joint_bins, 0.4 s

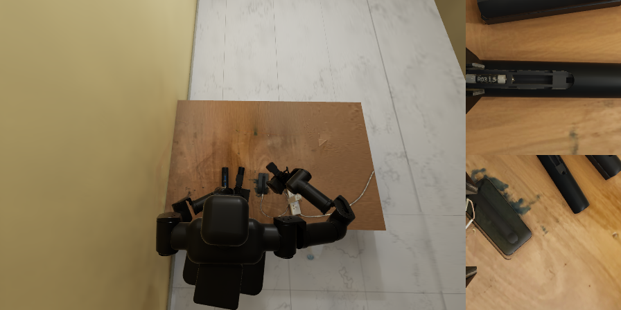R joints -15 -69 49 -117 -55 52 2, 328 -279 167, 23 24 -94, 71 -70 -1, 71. L joints -12 11 -67 -81 87 33 68, 240 -53 39, 17 -3 -98, -16 -99 0, 20. Camera 66 -30 1509, 30 1 -95, 2 -100 -1

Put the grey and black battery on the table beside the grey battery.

128 128 128 128 128 128 128 176 124 128 123 132 133 124 125 0
